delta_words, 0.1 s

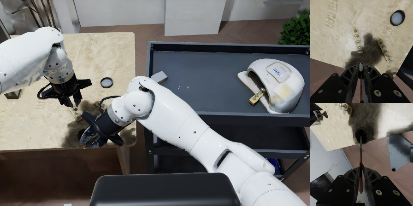R -211 734 361, -69 69 -22, 71 61 -34, 4. L -263 723 495, 0 100 -1, 93 0 38, 8. Camera 832, 1 82 58, 100 -1 0

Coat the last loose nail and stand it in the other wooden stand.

R right 2 up 38 tipaway 1 close 4 L right 0 close 6
